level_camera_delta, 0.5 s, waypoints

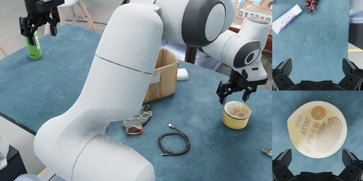R 365 730 820, -1 100 -1, -97 -1 -23, 85. L -317 503 886, -3 100 -3, -56 -4 -83, 85. Camera 796, 0 64 77, 100 0 0

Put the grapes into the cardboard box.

R502441517501499498501
